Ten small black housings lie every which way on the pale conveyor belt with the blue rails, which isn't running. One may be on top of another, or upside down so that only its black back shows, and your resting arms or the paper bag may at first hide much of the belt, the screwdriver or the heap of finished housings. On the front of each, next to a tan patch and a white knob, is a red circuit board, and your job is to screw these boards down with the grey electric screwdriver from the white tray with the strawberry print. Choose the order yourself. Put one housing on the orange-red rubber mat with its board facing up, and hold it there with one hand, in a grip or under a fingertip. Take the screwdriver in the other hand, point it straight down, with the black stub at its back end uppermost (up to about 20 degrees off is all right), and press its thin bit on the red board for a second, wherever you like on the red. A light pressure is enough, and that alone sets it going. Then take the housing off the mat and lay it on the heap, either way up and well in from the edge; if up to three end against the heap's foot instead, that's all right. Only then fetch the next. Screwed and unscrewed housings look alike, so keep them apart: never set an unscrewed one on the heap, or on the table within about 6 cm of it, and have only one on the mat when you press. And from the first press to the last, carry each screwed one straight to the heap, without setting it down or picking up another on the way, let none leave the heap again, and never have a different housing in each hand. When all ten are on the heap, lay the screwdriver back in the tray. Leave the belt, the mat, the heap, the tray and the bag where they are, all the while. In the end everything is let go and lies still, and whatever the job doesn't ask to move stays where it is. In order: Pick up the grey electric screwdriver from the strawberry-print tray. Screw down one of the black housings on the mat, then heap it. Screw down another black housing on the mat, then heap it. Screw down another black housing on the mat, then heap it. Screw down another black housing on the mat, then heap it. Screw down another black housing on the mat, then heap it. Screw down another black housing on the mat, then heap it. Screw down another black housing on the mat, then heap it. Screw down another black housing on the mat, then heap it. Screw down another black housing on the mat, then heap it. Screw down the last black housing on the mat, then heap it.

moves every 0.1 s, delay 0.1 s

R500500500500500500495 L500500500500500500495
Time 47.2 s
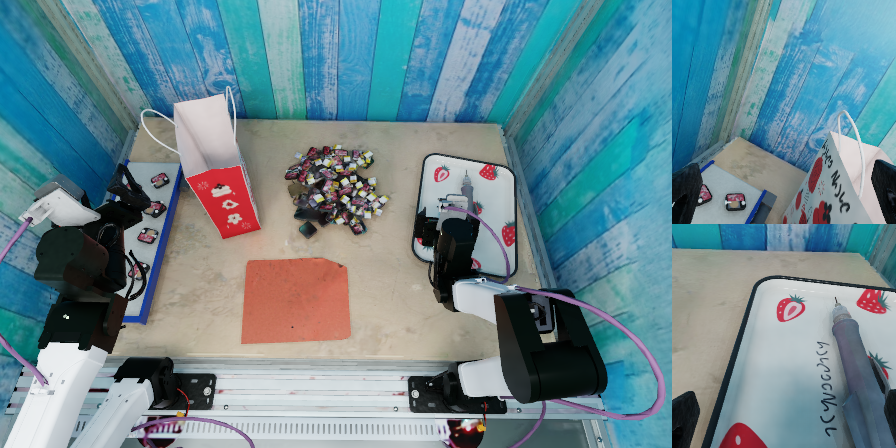C562 R568691360519536591598487484091 L401632341470499595589463528092

R500500500500500500495 L500500500500500500495
R500500500500500500495 L500500500500500500495
R500500500500500500495 L500500500500500500495
R500500500500500500495 L500500500500500500495
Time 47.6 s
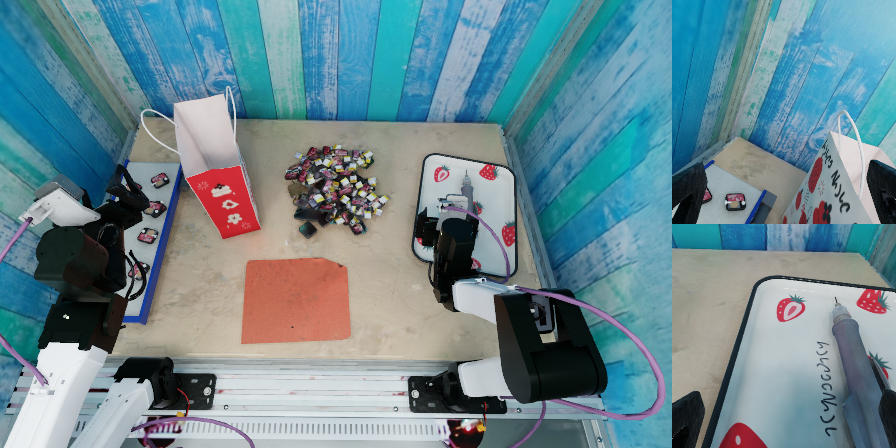C562 R568691360519536591598487484085 L401632341470499595589463528085

R500500500500500500495 L500500500500500500495
R500500500500500500495 L500500500500500500495
R500500500500500500495 L500500500500500500495
R500500500500500500495 L500500500500500500495
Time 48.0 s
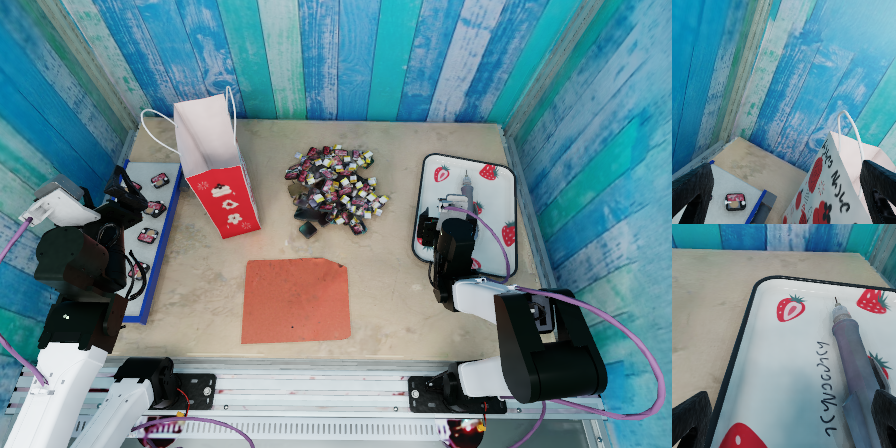C562 R568691360519536591598487484078 L401632341470499595589463528078

R500500500500500500495 L500500500500500500495
R500500500500500500495 L500500500500500500495
L500500500500500500495
L500500500500500500495
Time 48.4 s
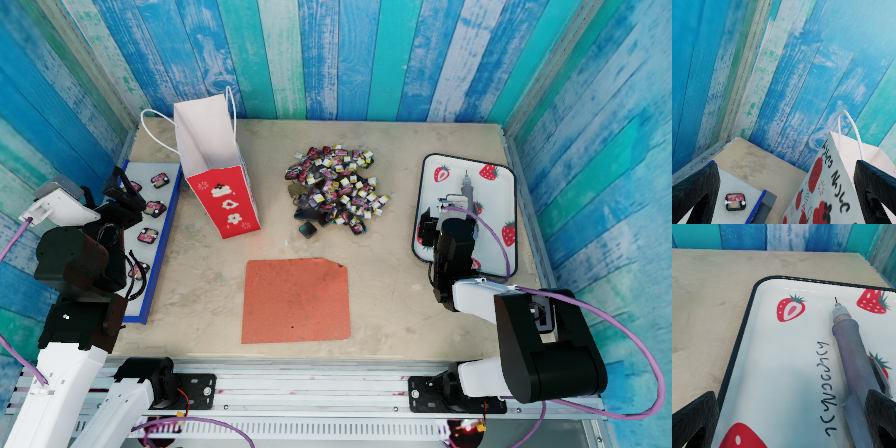C562 R568691360519536591598487484071 L401632341470499595589463528072

L500500500500500500495
L500500500500500500495
L500500500500500500495
L500500500500500500495
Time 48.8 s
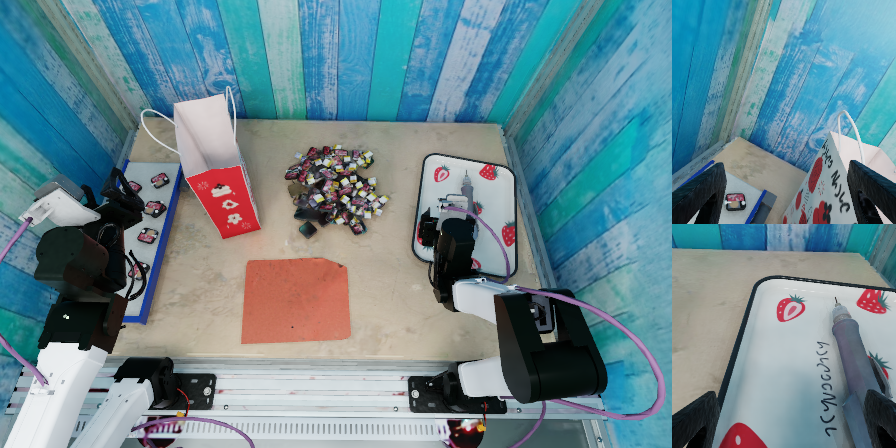C562 R568691360519536591598487484071 L401632341470499595589463528065

L500500500500500500495
hold
hold
hold
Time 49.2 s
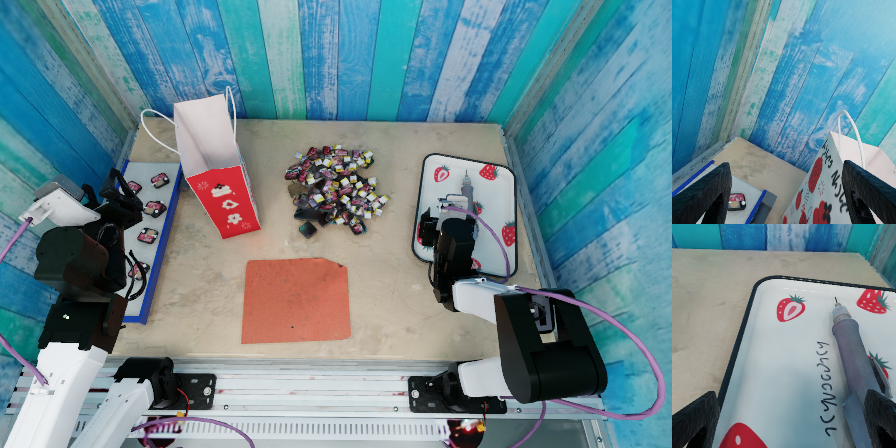C562 R568691360519536591598487484071 L401632341470499595589463528060

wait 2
L494513502494496497500
L488526503488492494500
L483539504483489491500
L480542503481487489500
R503503506492498501500 L479538501482486489500
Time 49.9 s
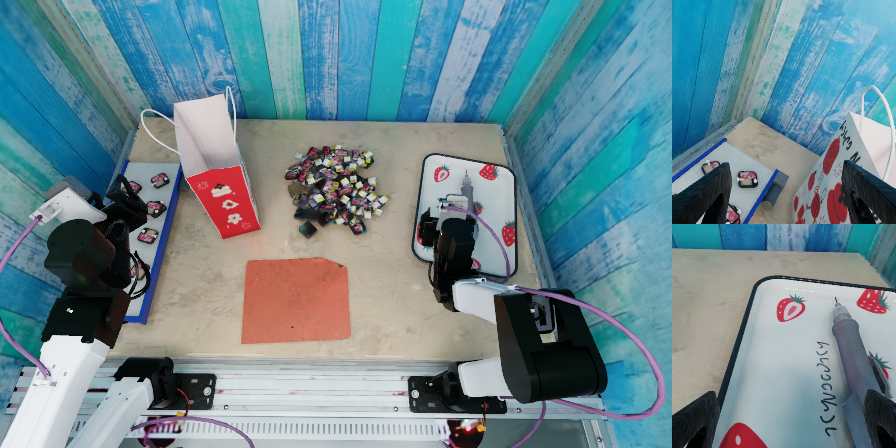C562 R568691360519536591598487484071 L400642342466513593585462536060

R506507512485495502500 L478532499483485489500
R516501522480496504500 L480527498484485490500
R522495527479497506500 L481524498485485491500
R518499520481497505500 L485517497489488493500
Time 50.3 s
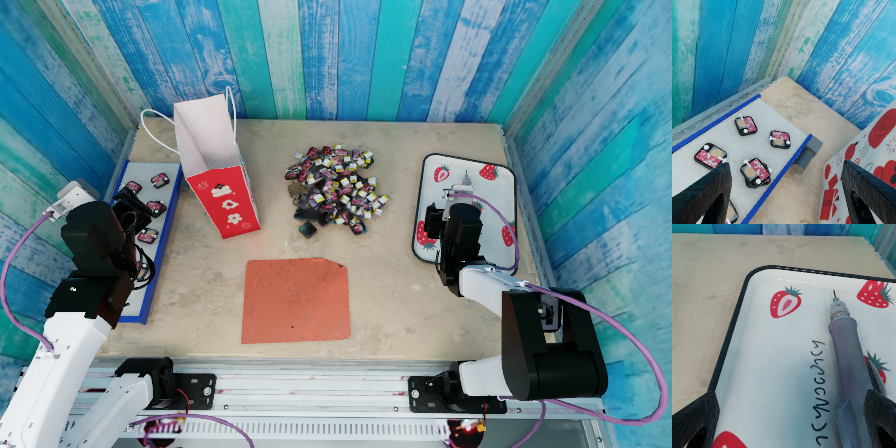C562 R573690365518546587598489485071 L396655344459536584577464553060

R517512514476497506500 L484517495488487493500
R517520510472498507500 L484517496487486492500
R518519512470499508500 L483520497484485492500
R516516509471500509500 L484524496483485491500
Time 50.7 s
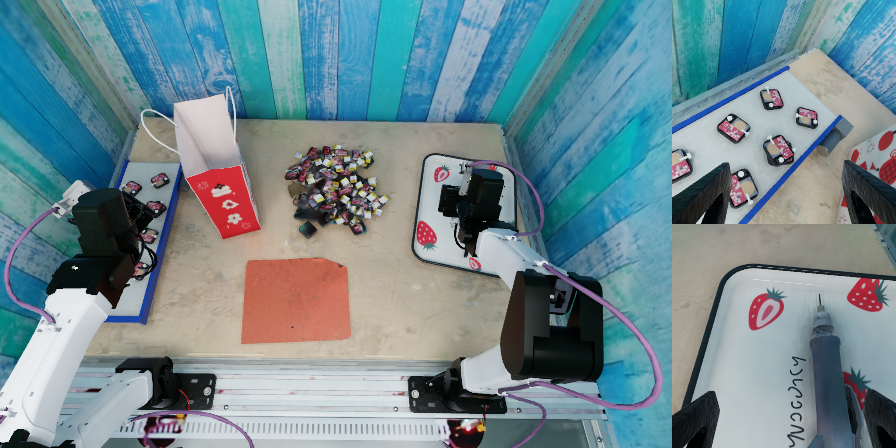C562 R581688374516562577599492485071 L393663345455551573568467565060

R510517503469500510500 L484524493482484491500
R507519497468500510500 L485524492482484492500
R506517492467500511500 L487523492481484492500
R505514487466500511500 L487524491481484492500
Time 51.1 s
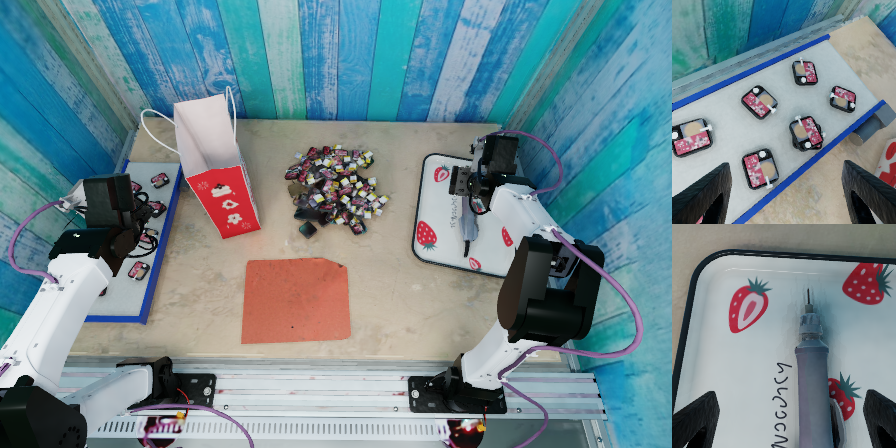C562 R586689381512579560599496485071 L390672345453568556557474578060

R504511482466500510500 L489524492481484492500
R502509478466500510500 L491525492480484492500
R502507483471499507500 L494526494480485492500
R504505491476499505500 L496527496480486492500
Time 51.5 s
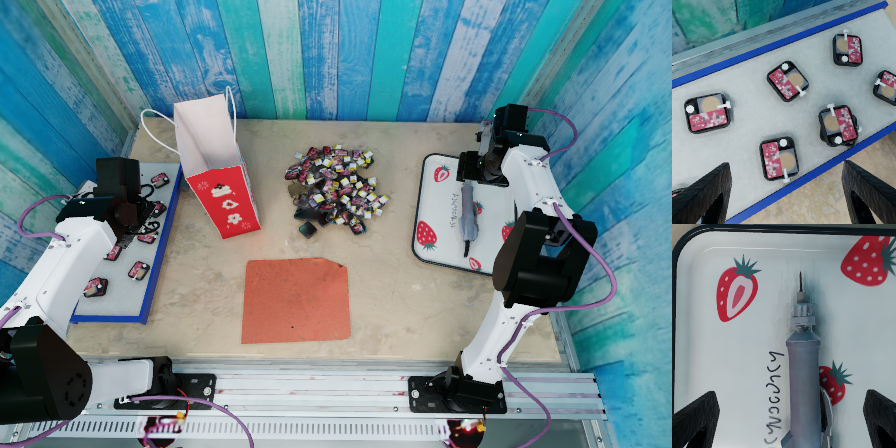C562 R589688384507592539599500484071 L388680346453580536544485589060

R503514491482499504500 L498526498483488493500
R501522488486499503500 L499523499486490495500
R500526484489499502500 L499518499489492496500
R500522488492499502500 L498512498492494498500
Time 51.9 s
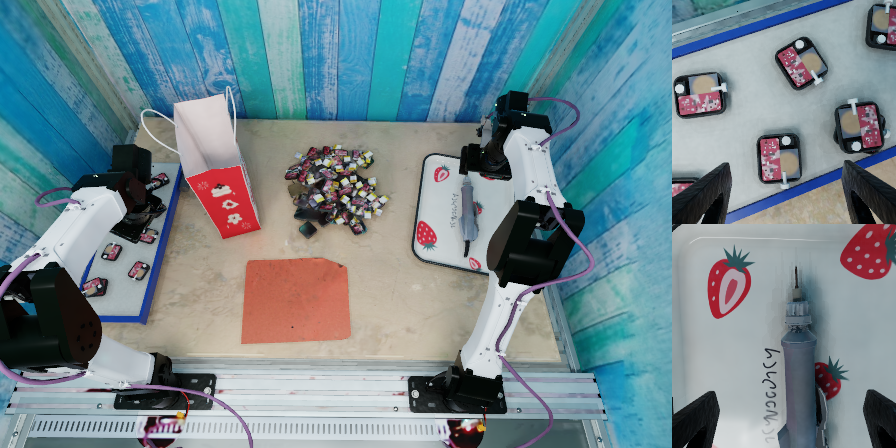C562 R590689386505596528599500484071 L388688349456587521534495594060

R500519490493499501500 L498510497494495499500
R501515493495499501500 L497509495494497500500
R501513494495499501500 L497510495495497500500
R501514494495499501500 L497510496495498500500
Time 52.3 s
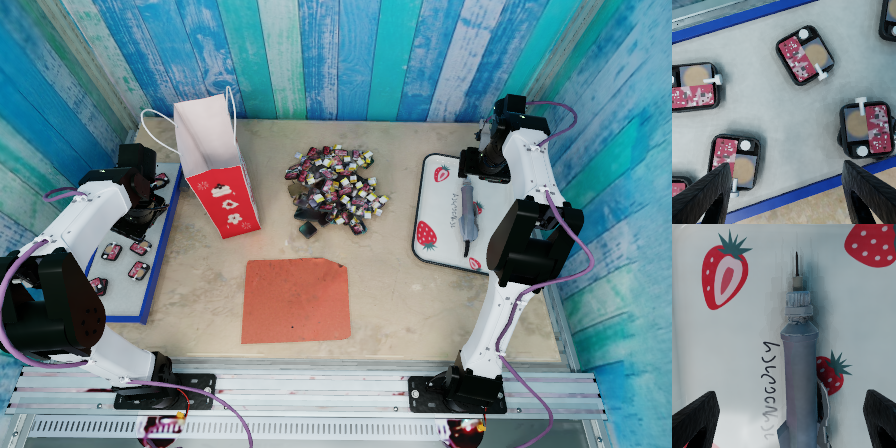C562 R590691384504597526599500484071 L388691350456588517531497595060

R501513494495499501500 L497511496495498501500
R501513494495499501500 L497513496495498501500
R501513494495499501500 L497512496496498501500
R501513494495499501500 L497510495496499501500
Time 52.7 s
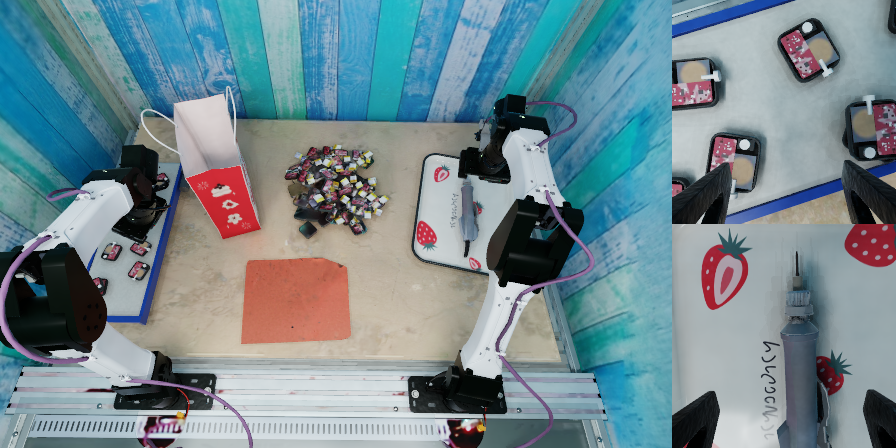C562 R590691384504597526599500484071 L388693350457589515531499595060

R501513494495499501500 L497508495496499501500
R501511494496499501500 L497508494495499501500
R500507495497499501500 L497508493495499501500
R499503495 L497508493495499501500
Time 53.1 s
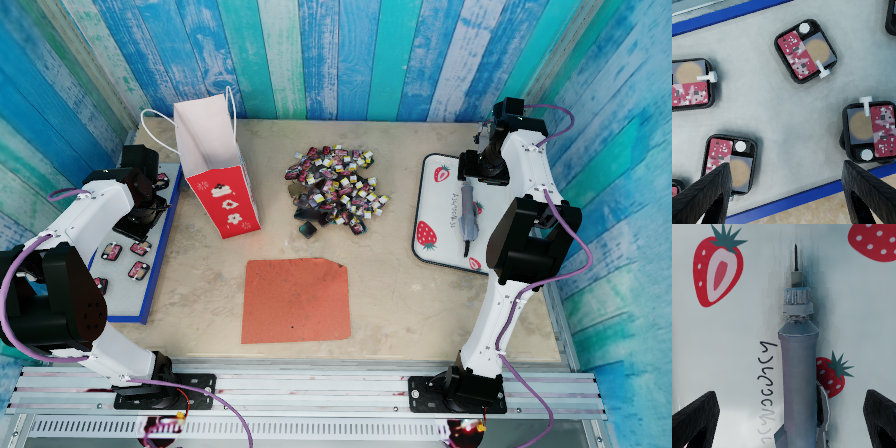C562 R591694384504597523599500484071 L388693350457589515531498595060

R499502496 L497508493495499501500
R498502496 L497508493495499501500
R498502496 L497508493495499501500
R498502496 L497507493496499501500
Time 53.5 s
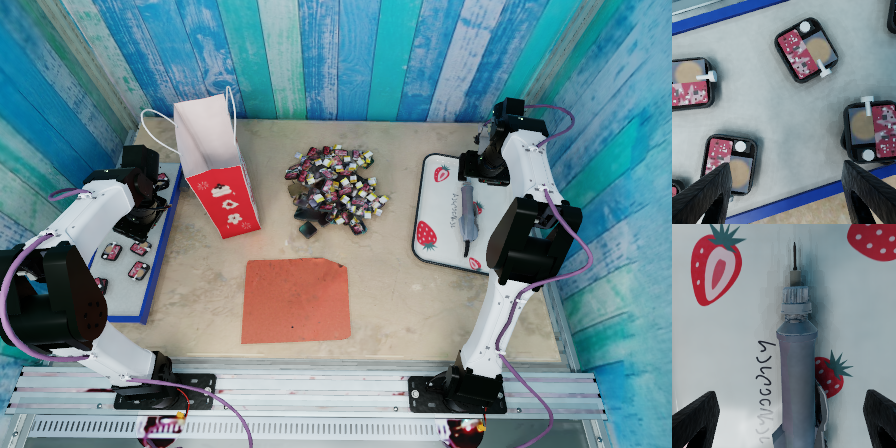C562 R591694384504597523599500485071 L388694350457589515531499595060

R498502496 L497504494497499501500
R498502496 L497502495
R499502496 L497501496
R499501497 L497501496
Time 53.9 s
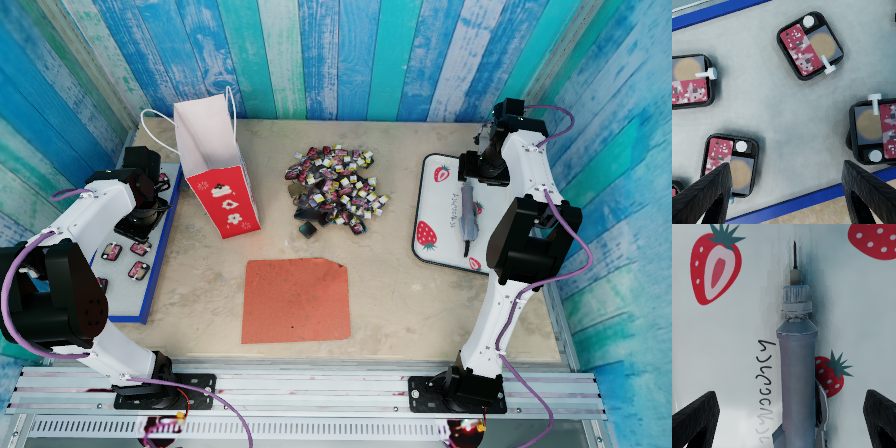C562 R591694384504597523599500485071 L388695350457589514531500595060

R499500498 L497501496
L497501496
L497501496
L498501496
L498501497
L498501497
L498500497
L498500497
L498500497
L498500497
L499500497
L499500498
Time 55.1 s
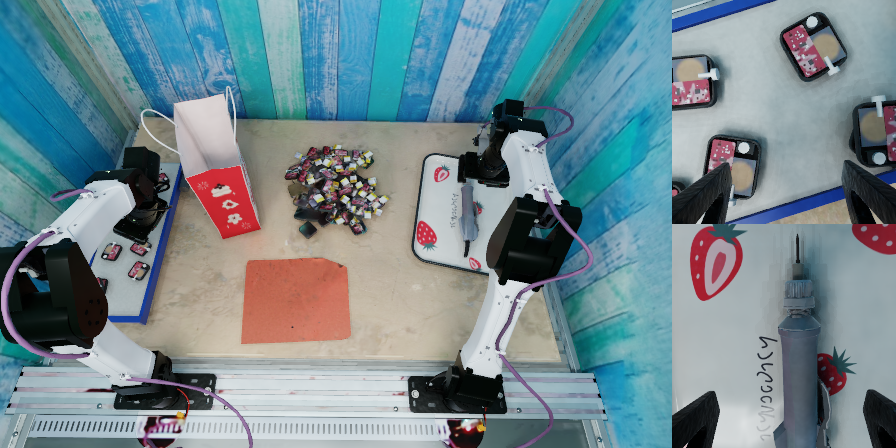C562 R590694383503597522599500485071 L388695350457589513530501595060

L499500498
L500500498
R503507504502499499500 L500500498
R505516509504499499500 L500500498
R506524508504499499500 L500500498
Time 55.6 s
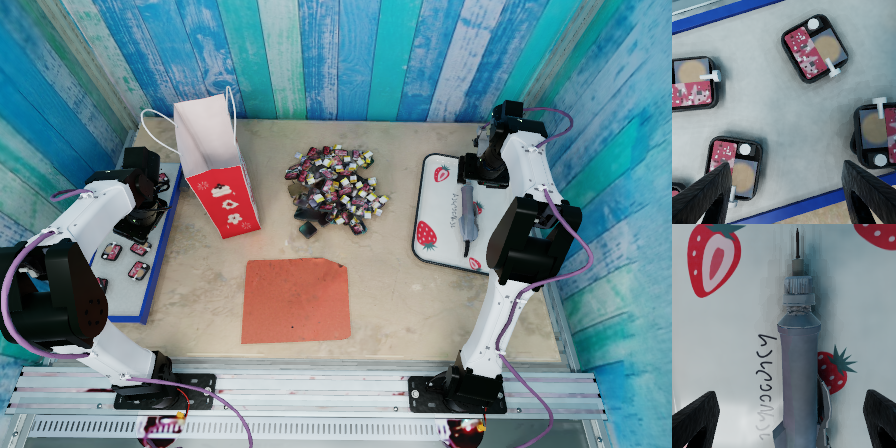C562 R590696382503598520599500485071 L387695349456589513530501595060

R507523512506499499500 L500501498
R506516513506499499500 L500501498
R504513513506499499500 L500501498
R503512512505499499500
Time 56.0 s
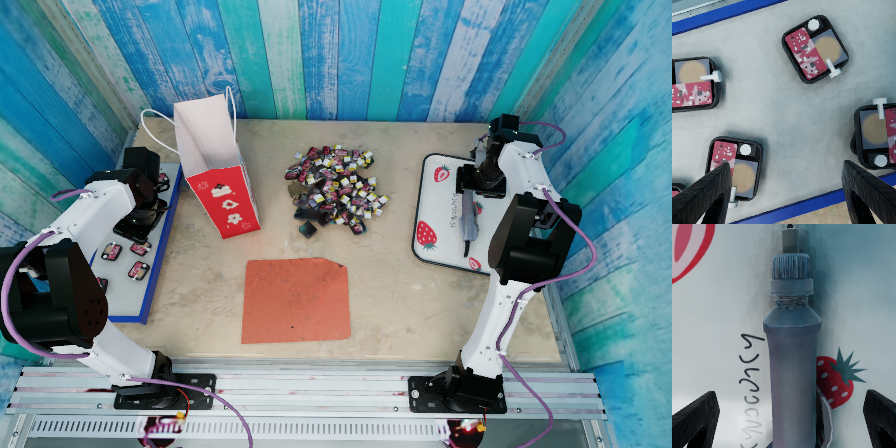C562 R592704381502598520599501486071 L387695349456589513530501595060

R502515509503499499500
R502512509503500499500
R502512508503500499500
R502513507
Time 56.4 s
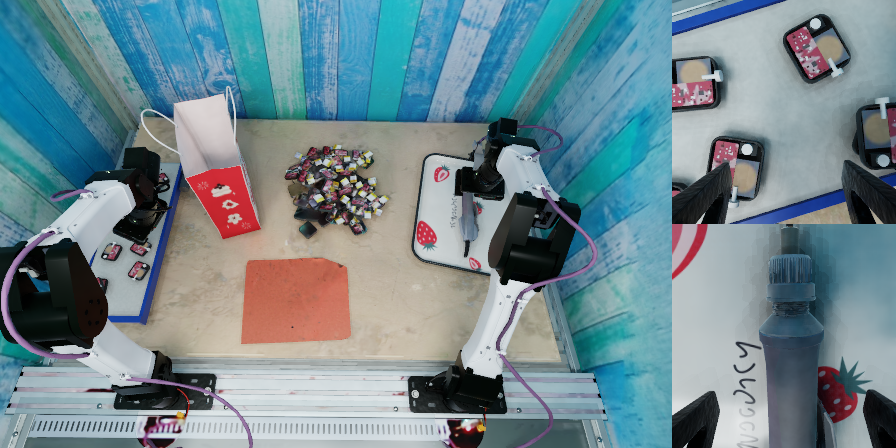C562 R592707381502598520599500486071 L387695349456589512530501595060

R502513507
R502512508
R502512508503500499500
R502510508
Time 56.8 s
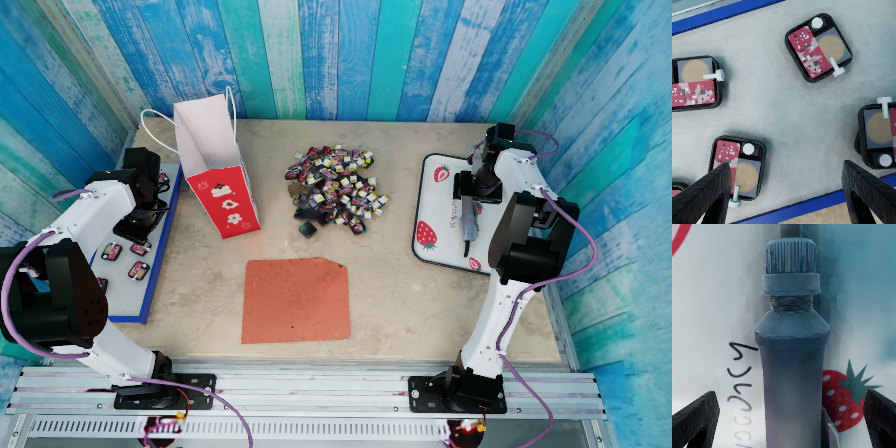C562 R592710380502598520599501486071 L387695349456589512530502595060

R502508509
R502506509
R502505509
R502505508
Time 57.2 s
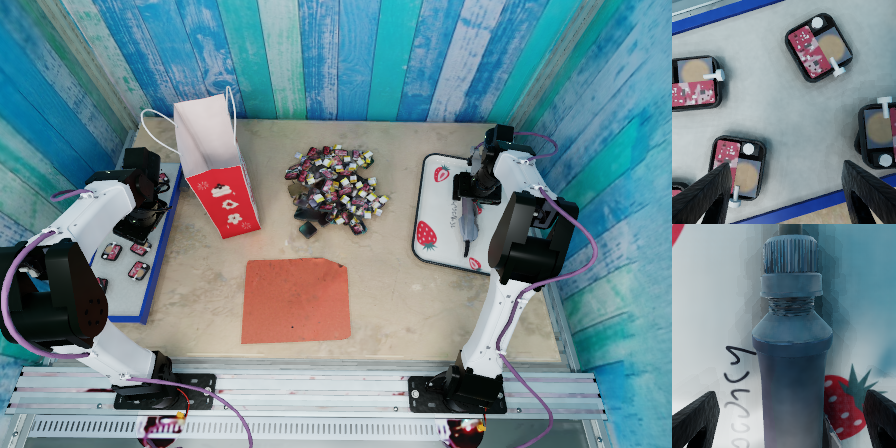C562 R592711380502598520599501486071 L387695349456589512530502595060

R502505508
R502505508
R502505508
R502505508
R502505508
R502504508
R502504508
R502503507
R501502506
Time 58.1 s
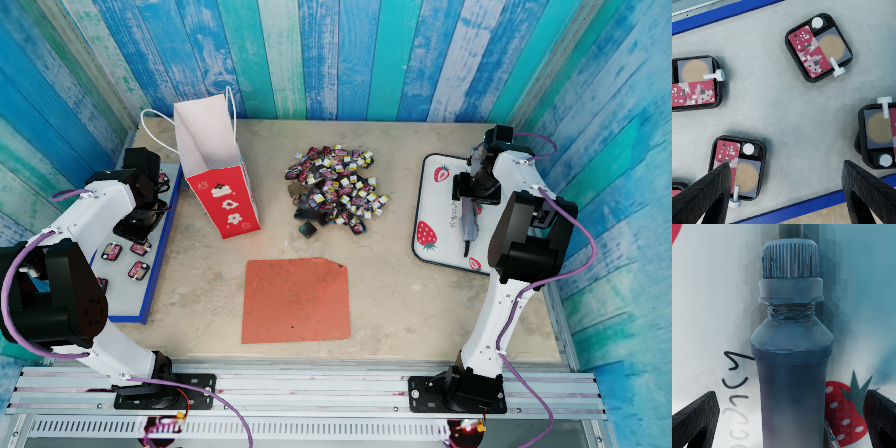C562 R592711381502598520599500486071 L387695349456589512530502595060

R501502506
R501502506
R501502505
R501502505
R501502505
R501502505
R501502505
R501502504
R501501503
R501500502
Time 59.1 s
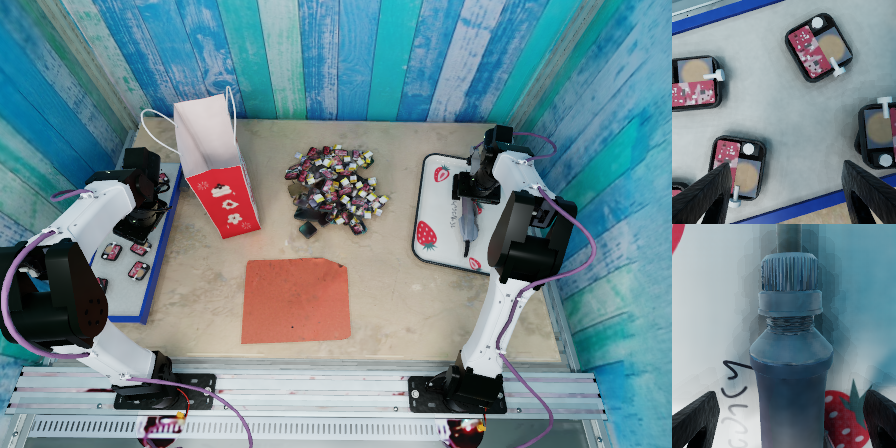C562 R592712382503598522599500486071 L387695349456589512530502595060

hold
hold
R500500501500500500460
R500500501500500500460
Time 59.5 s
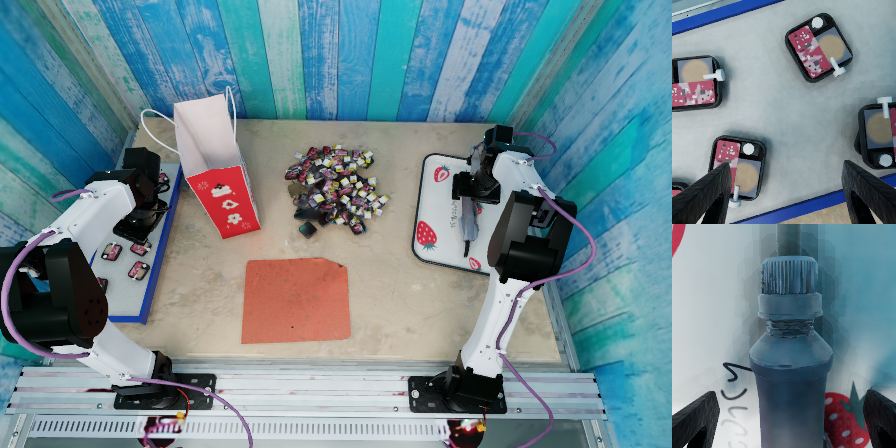C562 R592712382503598522599500486071 L387695349456589512530502595060

R500499501500500500460
R500499501500500500468
R500499501500500500469
R500499501500500500469
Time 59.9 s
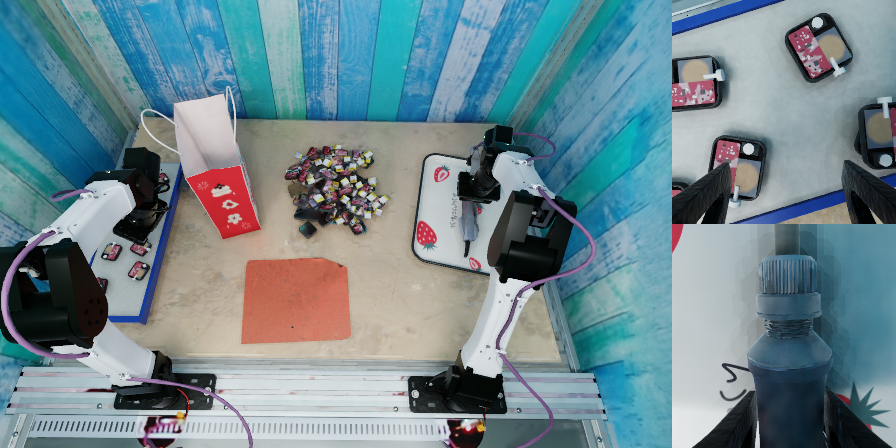C562 R592712382503598522599500486032 L387695349456589512530502595060

R500499501500500500469
R499484497499501500490
R498470492497501500490
R498456488496502501490
R498457491497502500490
R499450491500505499490
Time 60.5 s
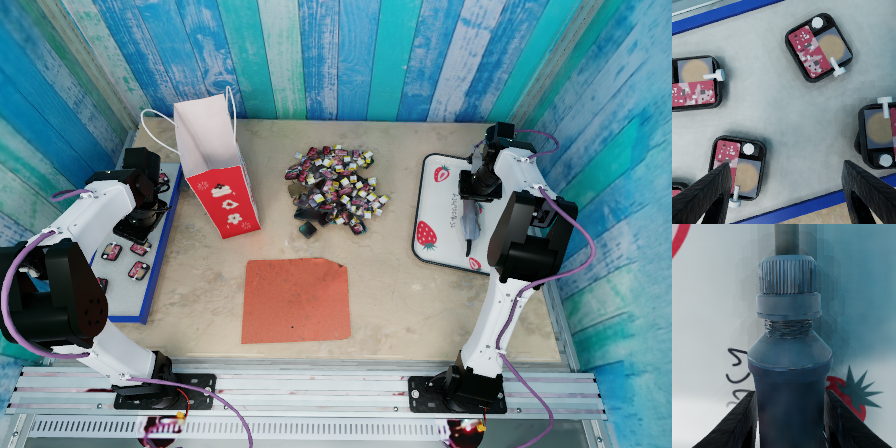C562 R592709381502598519599501486032 L387695349456589512530502595060

R499444490502508498490
R500435490503510497490
R497435490508516496490
R495437488512521495490
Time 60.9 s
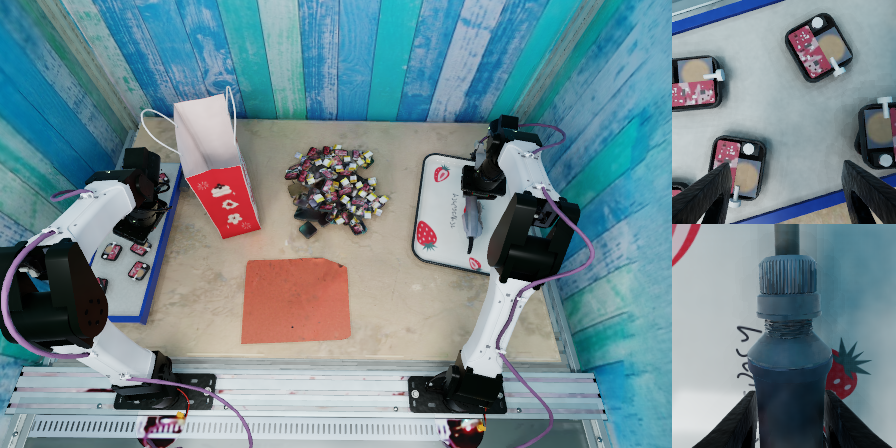C562 R591704379501599515599501483032 L387695349456589512530502595060

R492448477512526495490
R487459472511527495490
R485468469510529496490
R486472468510530496490
